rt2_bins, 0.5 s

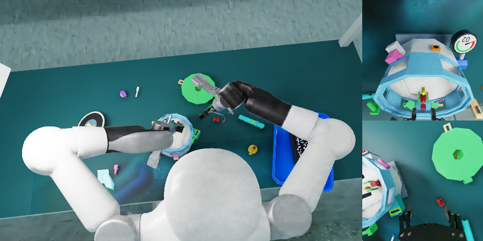R 466 -92 159, 22 23 -95, 64 -77 -4, 69. L 414 49 166, 44 -25 -86, 49 87 0, 32. Camera 8 51 1260, 36 -2 -93, -9 -100 -1

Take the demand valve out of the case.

0 128 128 128 128 128 128 0 134 125 118 128 128 128 139
